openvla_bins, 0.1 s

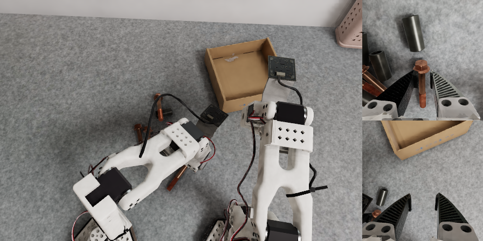R 139 8 479, 2 8 100, 99 16 -4, 30. L 22 85 538, 0 39 92, 81 54 -23, 16. Camera 557, 2 -40 -92

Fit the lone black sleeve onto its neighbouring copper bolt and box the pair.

128 128 128 128 128 128 69 128 128 129 129 129 128 35
